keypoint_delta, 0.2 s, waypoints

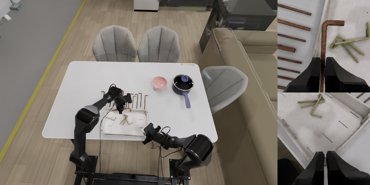R 51 992 341, -48 72 50, 72 0 70, 2. L -128 977 513, 6 100 -1, 15 -1 -99, 6. Camera 1045, 0 83 56, 100 0 0

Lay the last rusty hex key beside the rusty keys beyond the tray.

R500501501497502495503502501 L470500518503500511497500497
